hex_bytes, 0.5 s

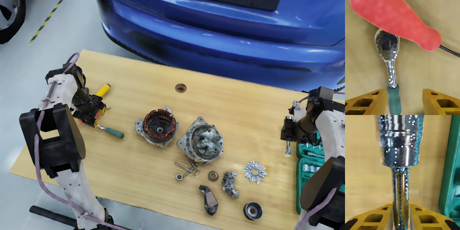R 418 764 321, 1 99 11, 97 2 -24, 13. L -280 767 402, 16 99 -1, 41 -6 91, 34. Camera 824, 0 88 48, 100 0 0

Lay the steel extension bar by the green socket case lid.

7FB81E8627D97EF81BFFF8147D989682D7F67F7A4A
